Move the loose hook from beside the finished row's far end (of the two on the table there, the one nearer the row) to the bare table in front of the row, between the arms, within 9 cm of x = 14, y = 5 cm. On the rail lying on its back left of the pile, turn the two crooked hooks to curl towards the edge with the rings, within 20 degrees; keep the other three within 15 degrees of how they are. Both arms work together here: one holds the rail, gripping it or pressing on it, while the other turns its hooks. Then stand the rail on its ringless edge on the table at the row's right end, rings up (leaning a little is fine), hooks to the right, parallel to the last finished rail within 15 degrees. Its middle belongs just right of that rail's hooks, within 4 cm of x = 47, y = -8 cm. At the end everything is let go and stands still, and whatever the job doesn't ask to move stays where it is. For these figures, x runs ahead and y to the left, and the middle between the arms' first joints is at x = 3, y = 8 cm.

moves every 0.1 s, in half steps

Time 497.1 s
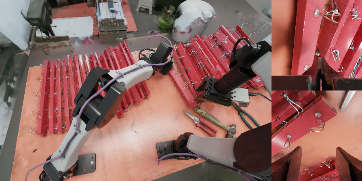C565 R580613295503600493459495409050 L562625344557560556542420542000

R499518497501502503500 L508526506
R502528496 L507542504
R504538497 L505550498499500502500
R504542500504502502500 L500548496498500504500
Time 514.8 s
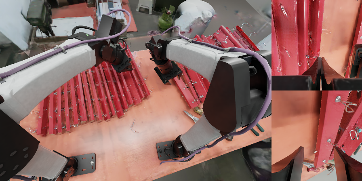C565 R560623320551584519575446538044 L501608327537580547576445535000

R511486510533498465500 L413384472525520521500
R511486510533498465500 L412384474527520522500
R513488511532498467500 L413384477528520521500
R513488511529498470500 L420388480529518519500
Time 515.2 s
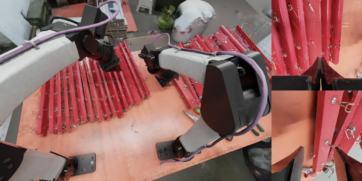C565 R560625320562573528565432534044 L488603323531584544585454526000

R513492511527498473500 L432392484528514516500
R512494508522498478500 L443398485527512513500
R510496507519498480500 L452402489526510511500
R508494506514500485500 L464406496526506506500
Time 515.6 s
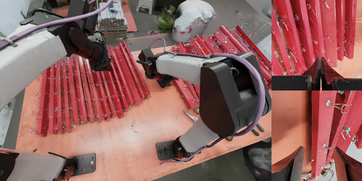C565 R561626321567566534559425529044 L481601321527586543590461521000

R509500504513500482500 L478408500526504502500
R510506503512498481500 L486410502526502497500
R510514498510498480500 L491410504527500495500
R510514498510498480500 L490410506528500494500
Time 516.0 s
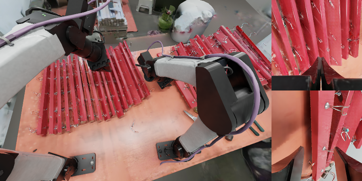C565 R562627322570561537555421526044 L479601320525587542591464519000

R510512503510498480500 L492410507528500494500
R510510503510498480500 L492410507528498494500
R508506502509498482500 L492410507526498493500
R506500501507498486500 L492412507526498493500
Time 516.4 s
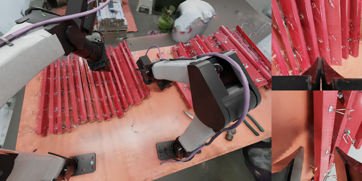C565 R562630322573555540550417524044 L479600320525587542592464518000

R504496500506498487500 L492410507526498493500
R505494498505498489500 L494410508526498493500
R506496496503498490500 L494410508526498493500
R505496494500498491500 L494410508526498493500
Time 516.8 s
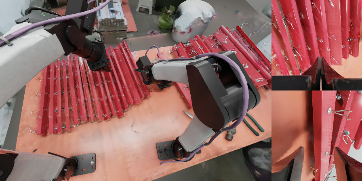C565 R562630323574554541549416522044 L479600320525587542592465519000

R505494494500498491500 L494412508526498493500
R505494494500498491500 L494412508526498493500
R505494494500498491500 L494412508526498493500
R505494494500498491500 L494412508526498493500
R505494494500498491500 L494412508526498493500
R505494494500498491500 L494412508526498493500
R504494496500498491500 L495418506526498493500
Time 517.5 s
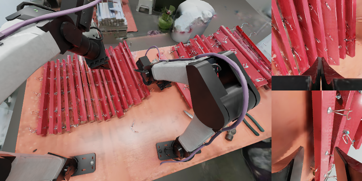C565 R563630322574553541549415522044 L479595321526585547591462517000

R504494496500498491500 L495440502518500496500
R503496499501500494500 L497468501511500496500
R503496499 L501488503
R503498499 L499494502
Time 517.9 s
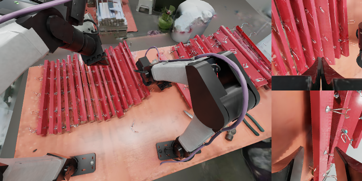C565 R563630322575552541547415522044 L478590321527582551590460516000

L502494501
L502494501
L502494501
L502494501
L502494501
L502494501
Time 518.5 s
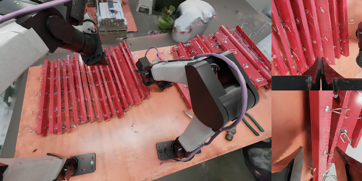C565 R563629322576551541546414522044 L478590321527582551590460516000

L502494501
L499494502
L499496502
hold
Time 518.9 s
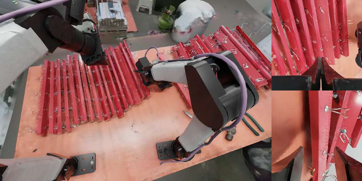C565 R563629322576551541546414522044 L478590321527581551590460515000

hold
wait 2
R512510499
R524522501
R534528504
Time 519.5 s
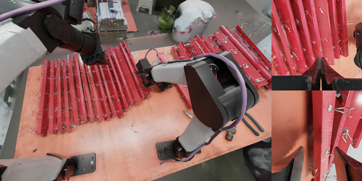C565 R564631321576550541545414522044 L478589321527581552590460515000

R535524511
R526516515
R520508519
R518504518
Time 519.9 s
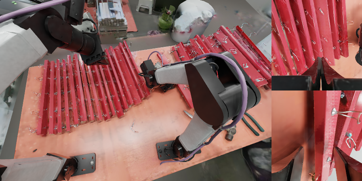C565 R568634322576550541545413522044 L478589321527581552590460515000

R521504515
R523504512
R521502512
R521500512
